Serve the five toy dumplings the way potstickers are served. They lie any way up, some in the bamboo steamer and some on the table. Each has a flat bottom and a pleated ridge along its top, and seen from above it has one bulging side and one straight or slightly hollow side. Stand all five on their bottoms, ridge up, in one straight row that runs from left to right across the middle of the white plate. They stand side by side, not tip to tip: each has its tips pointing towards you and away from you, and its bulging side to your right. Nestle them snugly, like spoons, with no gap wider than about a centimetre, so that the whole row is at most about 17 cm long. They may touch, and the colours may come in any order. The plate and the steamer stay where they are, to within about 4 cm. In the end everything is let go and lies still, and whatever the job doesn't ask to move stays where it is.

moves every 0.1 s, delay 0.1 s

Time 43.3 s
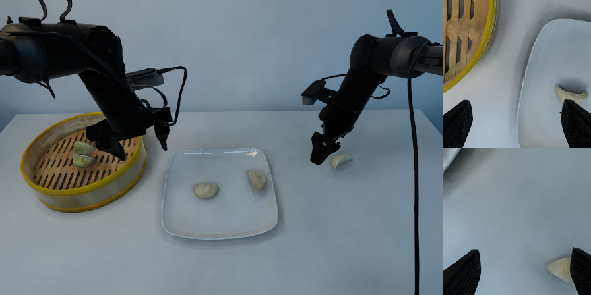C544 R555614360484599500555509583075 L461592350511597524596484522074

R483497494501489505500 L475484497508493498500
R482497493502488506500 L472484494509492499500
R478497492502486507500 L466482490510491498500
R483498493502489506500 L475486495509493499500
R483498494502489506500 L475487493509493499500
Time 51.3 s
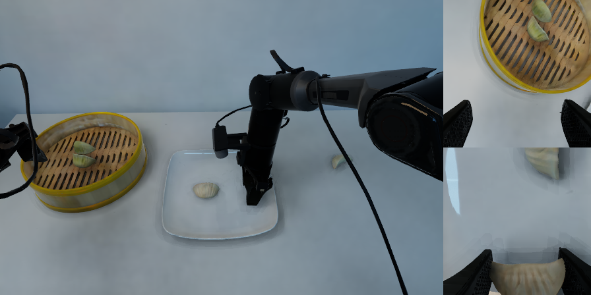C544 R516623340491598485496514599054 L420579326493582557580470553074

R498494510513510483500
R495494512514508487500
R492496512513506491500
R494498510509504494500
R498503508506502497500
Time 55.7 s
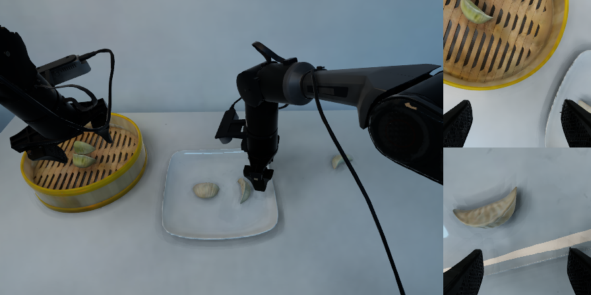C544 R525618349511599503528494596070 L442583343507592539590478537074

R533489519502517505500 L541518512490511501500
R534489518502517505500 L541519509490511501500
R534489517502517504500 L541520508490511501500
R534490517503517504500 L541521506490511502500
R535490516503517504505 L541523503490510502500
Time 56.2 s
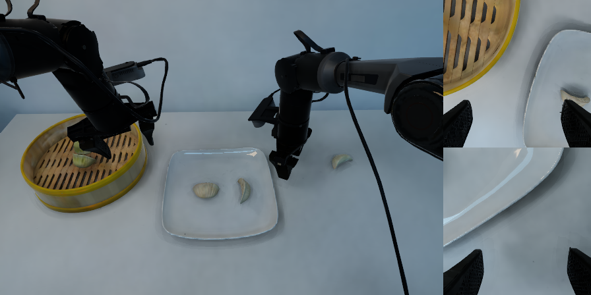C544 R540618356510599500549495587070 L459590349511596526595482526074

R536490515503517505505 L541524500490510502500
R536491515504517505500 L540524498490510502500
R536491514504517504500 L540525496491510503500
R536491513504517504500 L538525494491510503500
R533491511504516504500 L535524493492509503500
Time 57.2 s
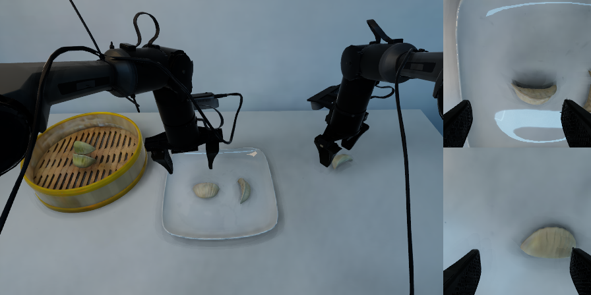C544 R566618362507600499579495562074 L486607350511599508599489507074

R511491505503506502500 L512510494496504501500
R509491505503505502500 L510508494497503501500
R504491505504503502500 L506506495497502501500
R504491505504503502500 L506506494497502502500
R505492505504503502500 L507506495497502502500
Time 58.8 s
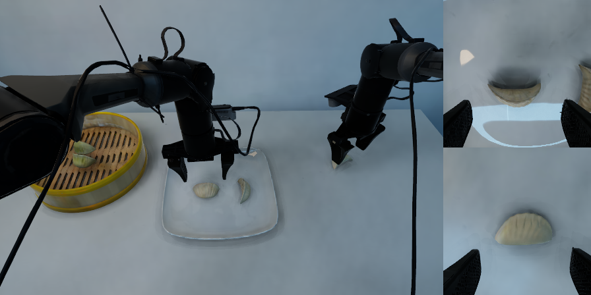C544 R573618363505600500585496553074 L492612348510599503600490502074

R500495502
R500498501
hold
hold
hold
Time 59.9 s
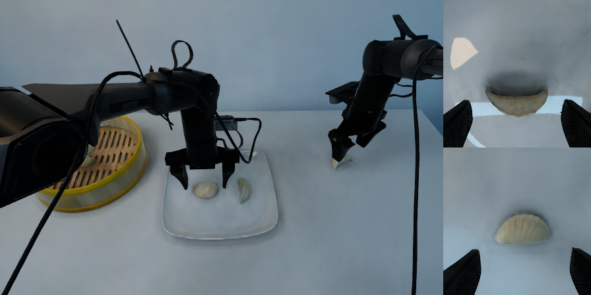C544 R573617364505600501585495553074 L492618347506600498600494501074

L502509502
L501508501
L500508500
L500509499499500500500
L500510499
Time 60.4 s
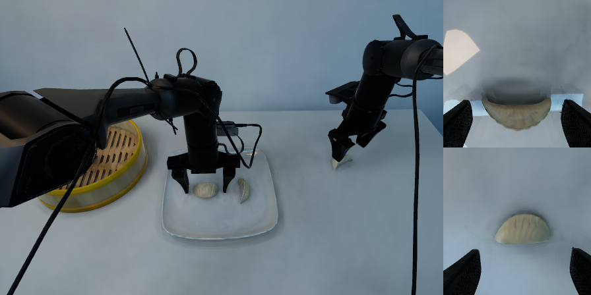C544 R573617364505600501585495553074 L492621347505600496600495500074

L500508499
L500504500
L500502501
L500502501
L500503501
L500502501
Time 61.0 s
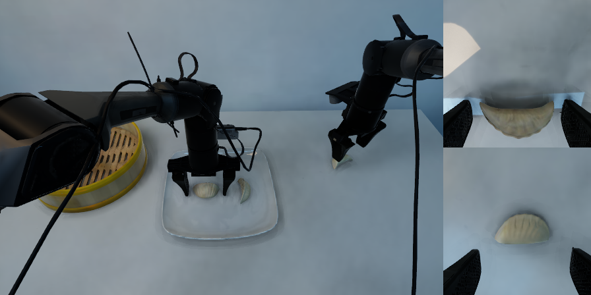C544 R573617364505600501585495553074 L492623347505600495600495500074

L500502500501499500492
L499502500500499500492
L498502500500499501485
L499502500500500501485
L499502500500500501485
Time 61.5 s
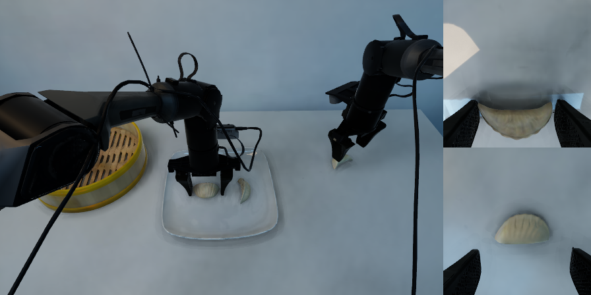C544 R573617364505600501585495553074 L492623347505600496600495500061

L499501500500500501485
L499502500500500501492
L499502500500500501492
L500501499500499500492
L500501499
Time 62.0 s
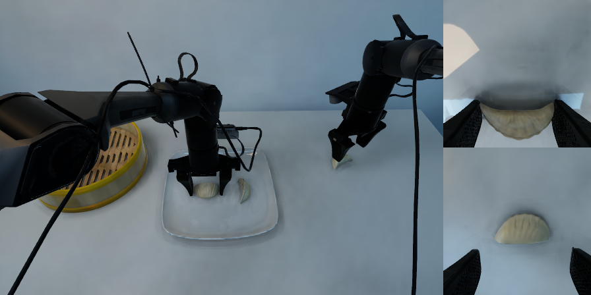C544 R573617364505600501585495553074 L492623347505600496600495500058

hold
hold
L500494499500498500506
L499487499501496499500
L501483500502489498500
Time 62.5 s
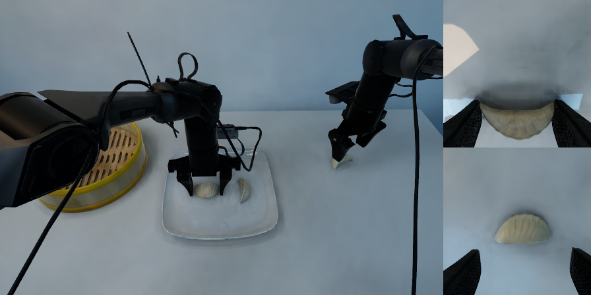C544 R573617364505600501585495553074 L492623347505600496600495502058

L503480501502482497500
L506479503502477496500
L507479505503475495500
L508480504502474494500
L508482504501474494500
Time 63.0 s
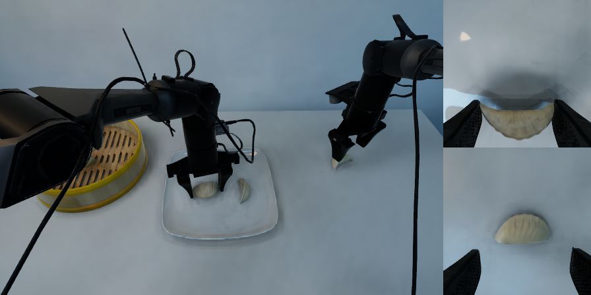C544 R573617364505600501585495553074 L492621346506600498596495528058

L508483503501474494500
L508483503501474494500
L508483504500474494500
L508483504500474494500
L509483504500474494500
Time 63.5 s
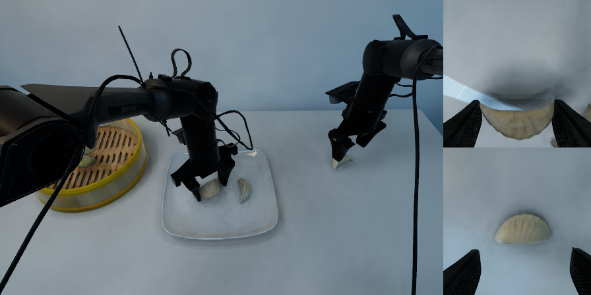C544 R573617364505600501585495553074 L493620346509600500580492560058

L508483504500474494500
L508483504499475494500
L508483504499475494500
L508483504499475494500
L508483504499474494500
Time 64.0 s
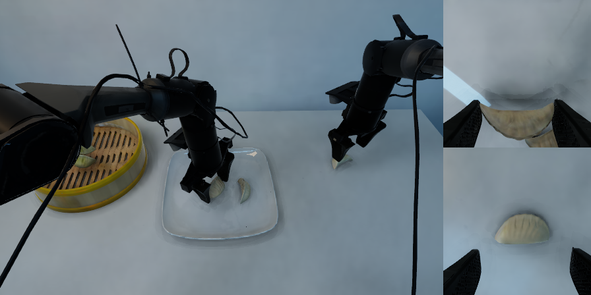C544 R573617364505600501585495553074 L495620345512599501554492584058

L508483504498474494500
L508482504498474494500
L508483504498475494500
L507483505498475494500
L507485505499478494500
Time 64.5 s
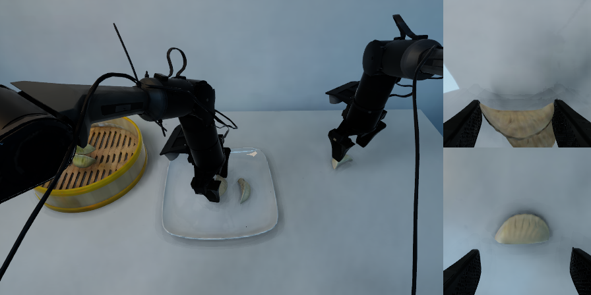C544 R573617364505600501585495553074 L496619345515599502521495598058

L507486505499481494500
L505489504500488495500
L504491503501494496500
L502493503501498497500
L502492503501499497500
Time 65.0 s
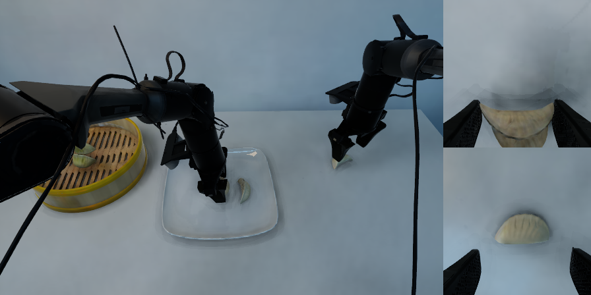C544 R573617364505600501585495553074 L497620345517599503502497600058

L502490503
L502490503
L502489504
L502489504
L502489504
L502489504
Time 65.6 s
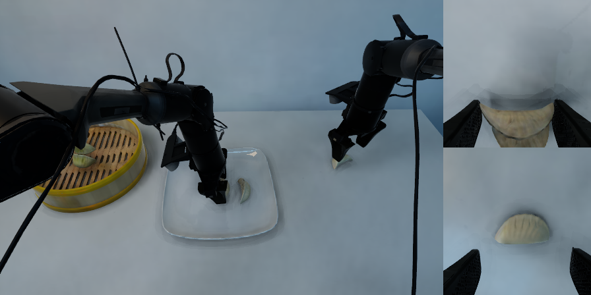C544 R573617364505600501585495553074 L497620344517598503501497600058

L501490504
L501492503
L501496501
hold
hold
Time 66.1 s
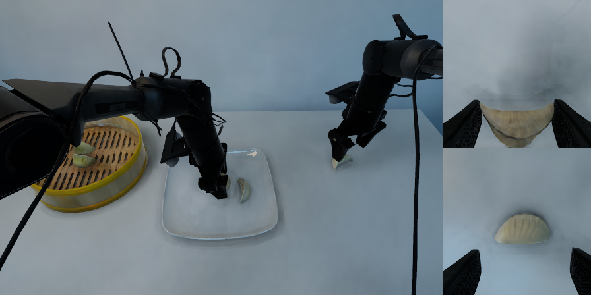C544 R573617364505600501585495553074 L498618346519598505500495600058

hold
L503504499500500501500
L506507499
L506508500
L506512498500500502500
L505514497
L505515497
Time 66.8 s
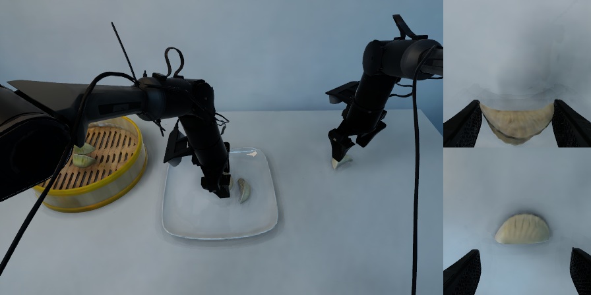C544 R573617364505600501585495553074 L499618346520598505500495600058

L505514499500501502500
L506512500
L506511501
L504509500
L503508500
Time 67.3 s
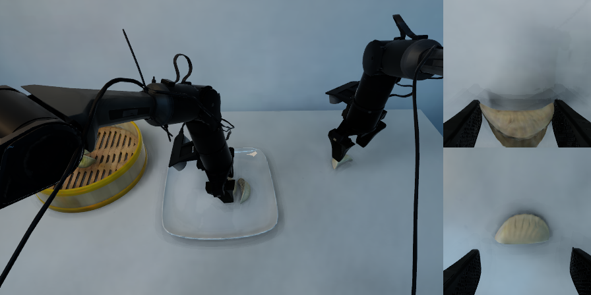C544 R573617364505600501585495553074 L501621345519598504501496600058

L501507501
L501507501
L501508501
L501508501
L501506501
L500503500
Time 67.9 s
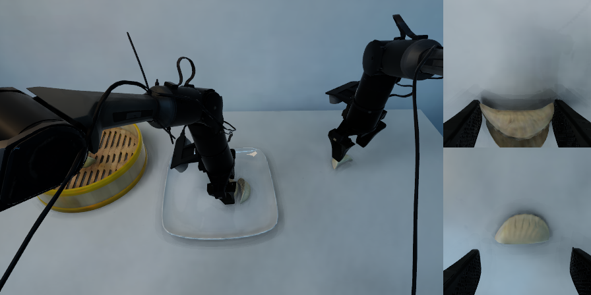C544 R573617364505600501585495553074 L502622345518598504501496600058

hold
hold
hold
L500500500499500501514
L500500499499500501512
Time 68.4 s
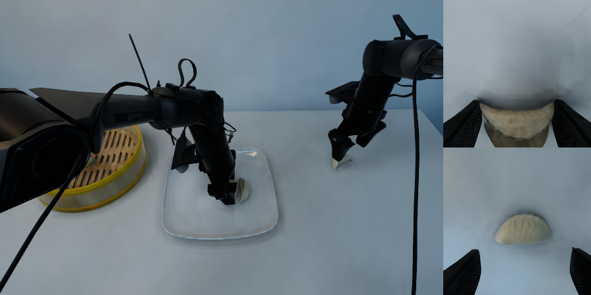C544 R573617364505600501585495553074 L502623345518598505501495600061

L499500499499500500507
L499501498
L499501499
L498501499
L498501499
L498501499
L499501498
L499501498
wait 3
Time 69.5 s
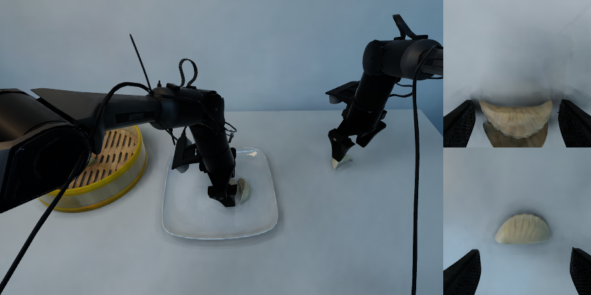C544 R573617364505600501585495553074 L502623345518598505501495600070

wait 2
R499507500498499498500 L498494498499500501500
R498514501496498497500 L496489495497500501500
R497521502496498497500 L493475500499505500500
R497527499496498497500 L491461507503510498500
R498525498496498498500 L493458512506512497500
R500524497497499498500 L488460520509514496500
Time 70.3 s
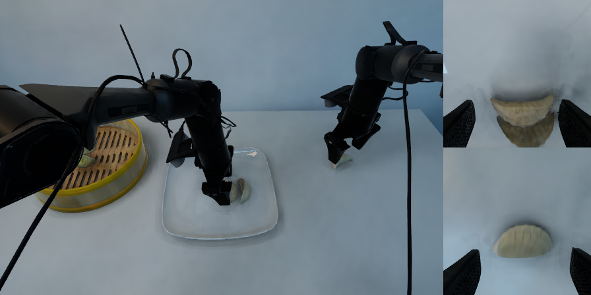C544 R572621366506600500584495554074 L499617344517599501508498600070

R502525494496499498500 L483465525511516495500
R502520493496499498500 L476471528513519496500
R501516493496499499500 L472474529514520497500
R501511494497500499500 L470478527514521498500
R501509494 L469480526513521499500
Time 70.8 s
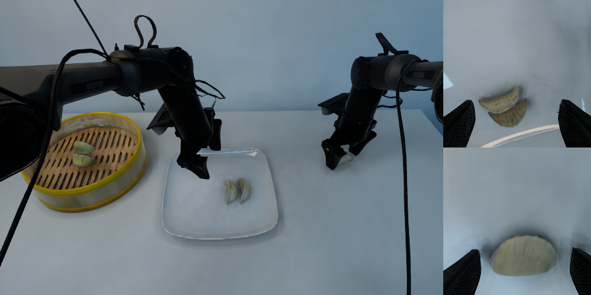C544 R572626365506600499584495554074 L491607354522597508531485594070

R501509494 L468482524513521500500
R501509494497499499500 L467482523514520500500
R501507496498499499492 L467483522514520501500
R501505497498499499492 L467484521514520501500
R500502498499499499485 L467486522515520502500
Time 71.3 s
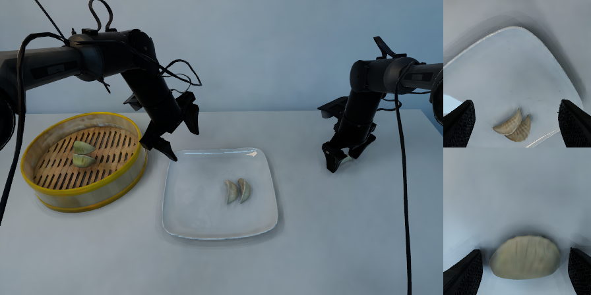C544 R572627364507600498584496555071 L479602361525596514554474580070

R501502499499500499485 L466486522516520502500
R501502499499500499485 L478489517513513501500
R502502499500500500485 L480490515512512501500
R502502500500500500485 L480491515511511501500
R502502500500500500492 L480491515511512502500
